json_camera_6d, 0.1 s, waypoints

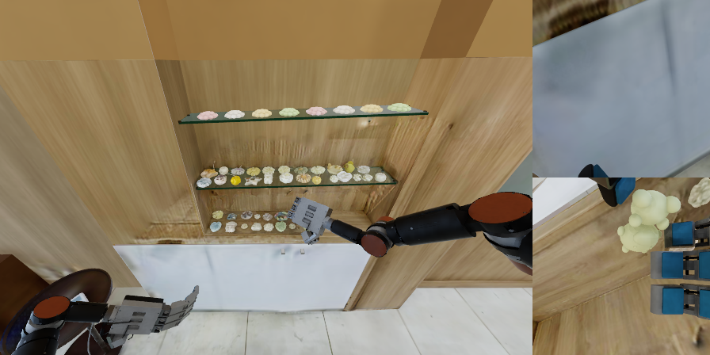R 181 205 769, 51 39 76, 36 71 -61, 30, tips -99 -60 139, -105 -120 139, -65 -114 123, -40 -130 120. L -421 467 699, -26 -16 95, 96 -12 25, 145, tips -105 36 147, -157 205 127, -127 222 126, -95 235 127. Base. Camera 691, -1 -85 -53
{"right": {"position": [0.181, 0.205, 0.769], "rotation": [0.780, -0.584, -0.226, 0.358, 0.711, -0.605], "gripper": 0.030, "thumb": [-0.099, -0.060, 0.139], "index": [-0.105, -0.120, 0.139], "middle": [-0.065, -0.114, 0.123], "ring": [-0.040, -0.130, 0.120]}, "left": {"position": [-0.421, 0.467, 0.699], "rotation": [-0.072, -0.980, -0.186, 0.962, -0.118, 0.247], "gripper": 0.145, "thumb": [-0.105, 0.036, 0.147], "index": [-0.157, 0.205, 0.127], "middle": [-0.127, 0.222, 0.126], "ring": [-0.095, 0.235, 0.127]}, "base": [0.000, 0.000, 0.000]}

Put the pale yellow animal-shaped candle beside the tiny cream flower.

{"right": {"position": [0.172, 0.212, 0.777], "rotation": [0.780, -0.584, -0.226, 0.358, 0.711, -0.605], "gripper": 0.028, "thumb": [-0.099, -0.060, 0.139], "index": [-0.106, -0.121, 0.140], "middle": [-0.065, -0.114, 0.123], "ring": [-0.040, -0.130, 0.120]}, "left": {"position": [-0.421, 0.467, 0.699], "rotation": [-0.072, -0.980, -0.186, 0.962, -0.118, 0.247], "gripper": 0.144, "thumb": [-0.105, 0.036, 0.147], "index": [-0.157, 0.205, 0.127], "middle": [-0.127, 0.221, 0.126], "ring": [-0.095, 0.235, 0.127]}, "base": [0.000, 0.000, 0.000]}
